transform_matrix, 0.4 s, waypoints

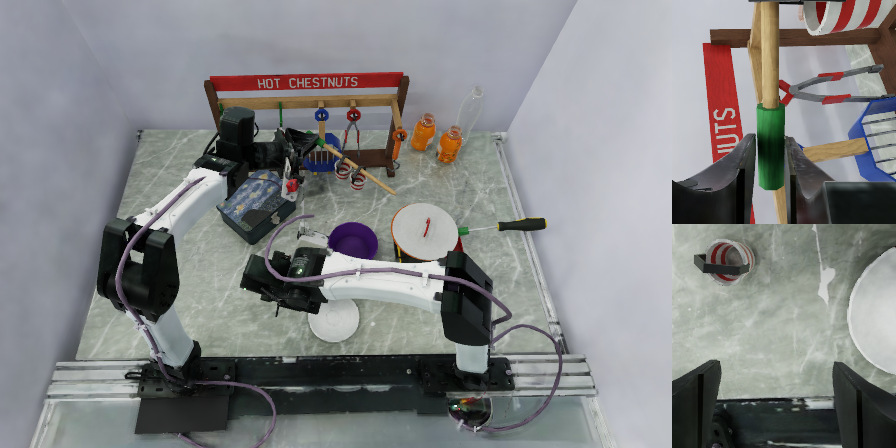R 148 82 128, 49 8 -87, -20 -96 -20, 63. L 445 34 279, 29 -93 -24, -20 19 -96, 15. Camera -175 17 953, 52 -4 -85, -2 -100 3
right matrix: 0.849 -0.195 0.491 0.148 -0.269 -0.960 0.083 0.082 0.455 -0.203 -0.867 0.128; gripper: 0.063
left matrix: -0.937 -0.199 0.287 0.445 -0.324 0.189 -0.927 0.034 0.130 -0.962 -0.242 0.279; gripper: 0.015

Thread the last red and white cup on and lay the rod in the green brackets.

right matrix: 0.778 -0.352 0.520 0.183 -0.384 -0.922 -0.049 0.111 0.496 -0.162 -0.853 0.098; gripper: 0.064
left matrix: -0.937 -0.194 0.290 0.445 -0.325 0.188 -0.927 0.034 0.126 -0.963 -0.240 0.279; gripper: 0.000
